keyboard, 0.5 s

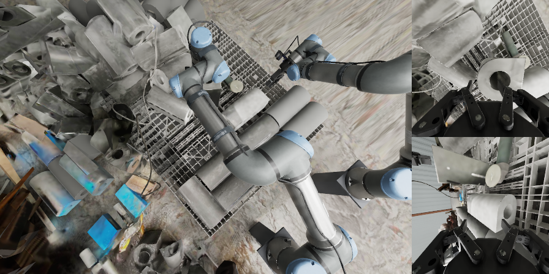R 354 1018 528, -65 55 -53, 43 84 34, 87. L -23 908 518, -4 100 6, 99 3 13, 65. Camera 1204, 1 97 22, 100 -1 0

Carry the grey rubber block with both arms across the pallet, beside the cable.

L> d11 r30 s38 z8
